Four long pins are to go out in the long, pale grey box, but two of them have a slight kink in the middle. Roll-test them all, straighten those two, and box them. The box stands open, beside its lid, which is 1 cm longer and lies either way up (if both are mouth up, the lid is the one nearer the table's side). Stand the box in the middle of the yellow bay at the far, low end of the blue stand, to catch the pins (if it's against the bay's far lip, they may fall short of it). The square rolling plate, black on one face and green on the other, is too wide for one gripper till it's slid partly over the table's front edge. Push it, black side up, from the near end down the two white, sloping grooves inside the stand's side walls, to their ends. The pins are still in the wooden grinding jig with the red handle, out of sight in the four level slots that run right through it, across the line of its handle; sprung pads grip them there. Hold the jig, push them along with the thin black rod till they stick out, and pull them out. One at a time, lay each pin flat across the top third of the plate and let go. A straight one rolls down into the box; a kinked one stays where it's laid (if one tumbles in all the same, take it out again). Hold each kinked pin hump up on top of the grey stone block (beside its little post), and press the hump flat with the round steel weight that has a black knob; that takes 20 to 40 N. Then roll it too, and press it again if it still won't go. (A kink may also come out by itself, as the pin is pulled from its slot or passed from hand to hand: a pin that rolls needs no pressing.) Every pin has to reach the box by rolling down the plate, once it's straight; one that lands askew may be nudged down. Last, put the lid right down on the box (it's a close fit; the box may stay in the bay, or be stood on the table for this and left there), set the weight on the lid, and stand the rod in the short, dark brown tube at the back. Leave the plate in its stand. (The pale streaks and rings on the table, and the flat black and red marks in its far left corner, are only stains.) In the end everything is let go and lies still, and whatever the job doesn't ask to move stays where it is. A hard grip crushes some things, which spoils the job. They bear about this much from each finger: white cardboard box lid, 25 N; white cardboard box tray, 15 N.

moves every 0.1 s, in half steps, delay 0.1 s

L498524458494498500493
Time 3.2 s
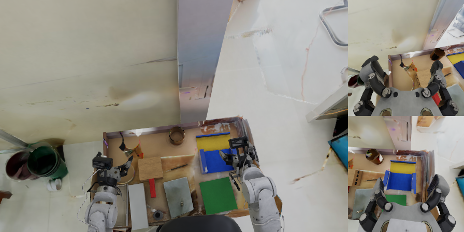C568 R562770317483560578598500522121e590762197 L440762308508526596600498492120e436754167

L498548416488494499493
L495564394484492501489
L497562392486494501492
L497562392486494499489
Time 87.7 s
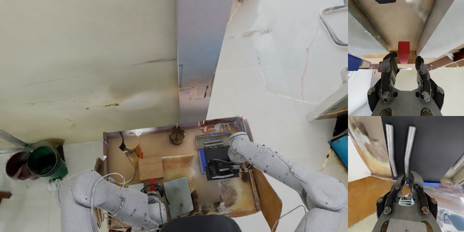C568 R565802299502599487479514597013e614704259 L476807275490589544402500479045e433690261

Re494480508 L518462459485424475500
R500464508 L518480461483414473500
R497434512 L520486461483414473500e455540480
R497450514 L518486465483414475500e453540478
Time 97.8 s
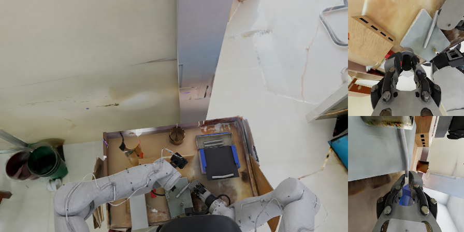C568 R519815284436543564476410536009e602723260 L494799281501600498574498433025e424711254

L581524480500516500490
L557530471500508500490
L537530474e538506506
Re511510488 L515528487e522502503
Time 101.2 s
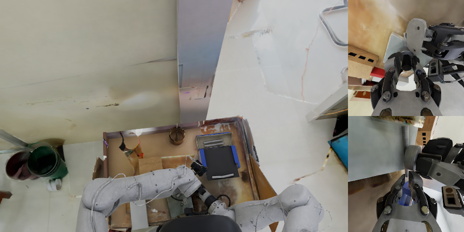C568 R519815284440542568472409531009e606727255 L511808276502600499568497426025e440714257

R494500498 L484466501500498502490
L485476511502496500490
R500456492492502496500 L449482514500488500490
R503412486484506493500 L419480518500480500490
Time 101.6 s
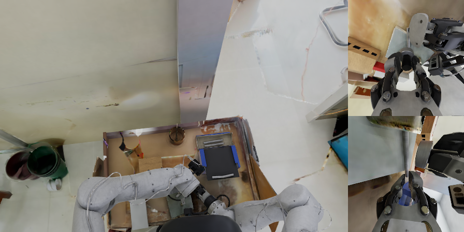C568 R519814283440544567470410532009e607726255 L507804276501600498570498428025e436711258

R508396492470514491500 L405478524502478502490
R514406497461518484500 L409476522502478502490
R528426511459518484500 L411476522502478500490
R543450524459520484500e545442480 L409478524502478500490
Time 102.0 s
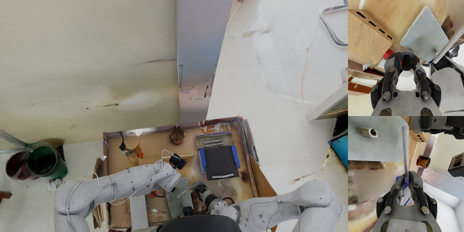C568 R522798280453566558466425557009e615711256 L488800280500600498580499440025e422707254

R570470541451526478500e543448474 L445486514502488500490
R586480550443528477500 L484492507
R593480562443530475500 L504496500
R597482564443532471500 L502498502
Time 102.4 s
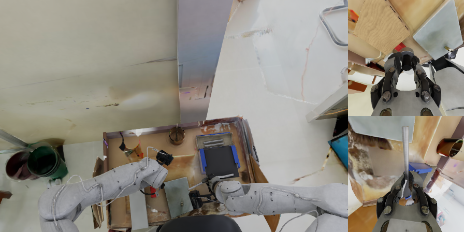C568 R538795285475592530468464587009e621700253 L479798282500600499584499446025e414705251

R595486564445530472500
R595492562445528474500 L502498502
R593516558463520482500e471508523
R590538554484512489500e488524507
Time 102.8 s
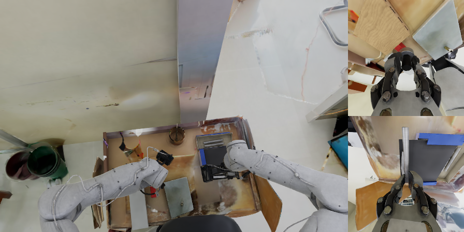C568 R558794295496600491483508598008e616695258 L479798282500600499584499446025e414705251

R555534520492508494500
R518512505
hold
hold
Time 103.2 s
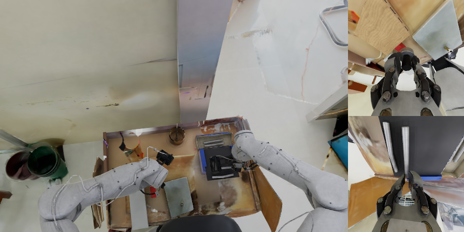C568 R567798300499599486488513598008e615697259 L479798282500600499584499446025e414705251

hold
R494502500500500500490
R488502499
R490510498
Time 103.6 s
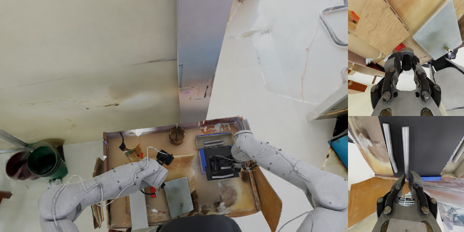C568 R566799300499599487488513598008e615698259 L479797282500600499584499446025e414705251

R494518498
R498518496
R498516496
R500508500
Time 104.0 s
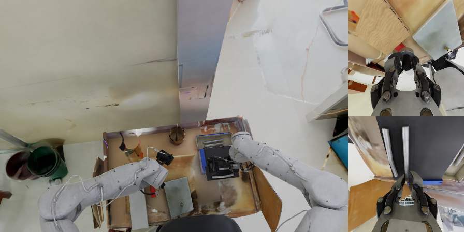C568 R565801299499599486488513598008e614699260 L479797282500600499584499446025e414705251

hold
R500488502500500498516
R500474502500500498516
R498460508500500500513
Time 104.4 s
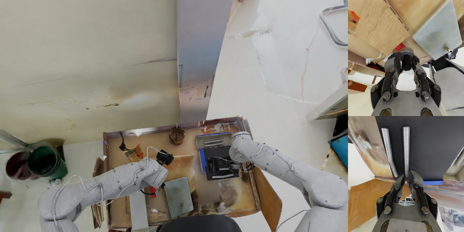C568 R565801299500599486489514598015e613699260 L479797282500600499584499446025e414705251

R500456508
R502472508
R502490504
hold
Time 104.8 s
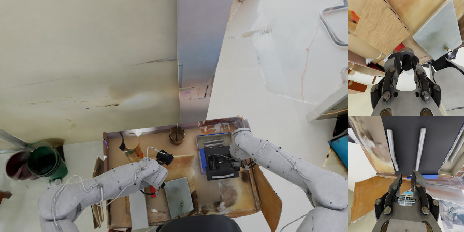C568 R565795300500599486489514598023e614695260 L479797282500600499584499446025e414705251

hold
hold
hold
hold
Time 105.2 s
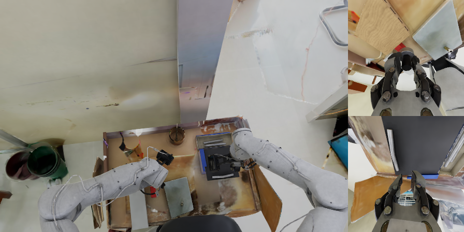C568 R565795300500599486489514598023e614695260 L479797282500600499584499446025e414705251

hold
hold
hold
R490494496504460502500
